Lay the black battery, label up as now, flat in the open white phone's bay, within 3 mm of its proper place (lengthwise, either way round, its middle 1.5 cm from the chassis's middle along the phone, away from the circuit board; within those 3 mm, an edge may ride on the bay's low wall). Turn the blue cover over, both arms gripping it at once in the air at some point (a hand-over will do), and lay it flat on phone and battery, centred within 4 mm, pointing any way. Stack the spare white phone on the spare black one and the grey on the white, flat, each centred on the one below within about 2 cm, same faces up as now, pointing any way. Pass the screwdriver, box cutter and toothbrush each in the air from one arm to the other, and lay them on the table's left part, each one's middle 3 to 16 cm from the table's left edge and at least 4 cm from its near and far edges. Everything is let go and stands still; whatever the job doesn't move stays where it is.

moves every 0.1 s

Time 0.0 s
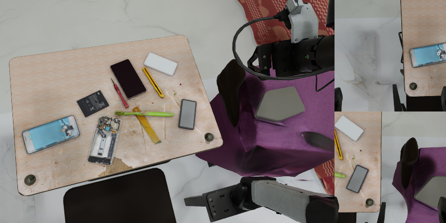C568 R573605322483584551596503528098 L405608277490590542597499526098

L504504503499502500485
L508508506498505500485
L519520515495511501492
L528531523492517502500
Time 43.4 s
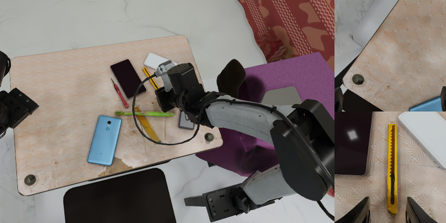C568 R519673333458572556583505556036 L428648292489599507556500583097

R499491507505500502500
R500493505504500501500
R500495503
R499496502
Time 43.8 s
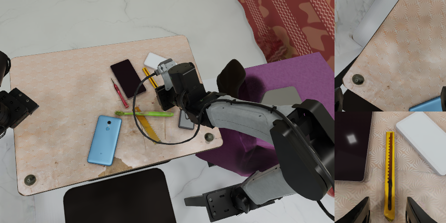C568 R519672335457569558583504556036 L428648292489599507556500583097

R499497500
R500497500
R500498499
R500498499
R500498499
R499498499
hold
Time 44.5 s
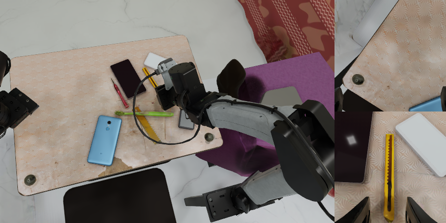C568 R519672335457569559583504556036 L428648292489599507556500583097

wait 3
R500504501
R499507503
R498516506
R496525509
R496530509499501500500
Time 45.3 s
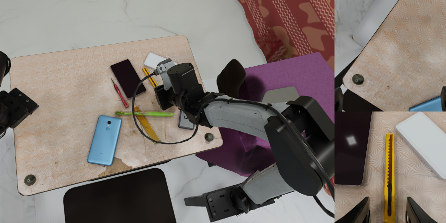C568 R518675336457569559583504556036 L428648292489599507556500583097

R497527508
R498517507
R499512506
R500510504
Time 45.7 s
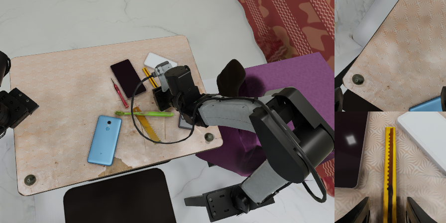C568 R517679337457568559583504556036 L428648292489599507556500583097

R501511503
R502511502
R502511501
R502510501
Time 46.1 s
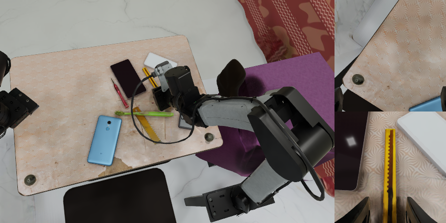C568 R517680338457568560583504556036 L428648292489599507556500583097

R502510501
R502509500
R501505500
hold
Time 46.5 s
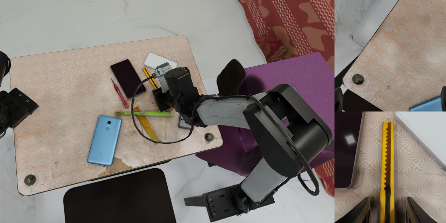C568 R518682338458569559583504555036 L428648292489599507556500583097

hold
hold
hold
hold
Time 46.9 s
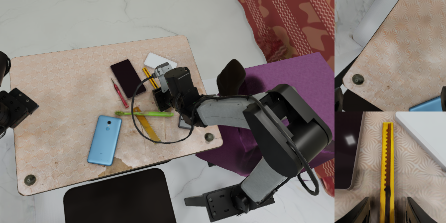C568 R518682338457569559583504555036 L428648292489599507556500583097

R500500500499500500464
R500500500499500500464
R500500500499500500485
R500500500500500500488
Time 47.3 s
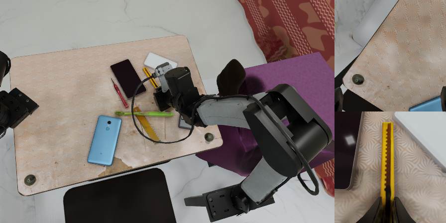C568 R518682338458569559583504555012 L428648292489599507556500583097

R500500499500500500488
R500500500500500500488
R500493500
R499487499
R500471499 L501500501
R500455500
R496450499501498501490 L512501504498498497460
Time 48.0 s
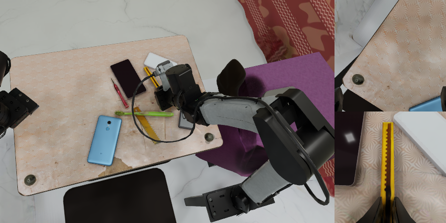C568 R518676338458570558583504555012 L428648292490599507556500583089

R492454497502497501490 L523502507497496495460
R485472481500492500490 L544504514494492490460
R478485467499486498490 L560506520493488486479
R462486449499478499490 L574508523491483483488
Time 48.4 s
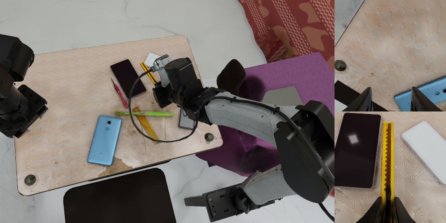C568 R515668334455570556580504560012 L441649297498600503553499585039

R452483436500471500490 L581509521489480481500
R448483426500467500490 L573508518489480482500
R447484423501466500490 L563507514489482484500
R452486428501468500490 L542505507490485488500
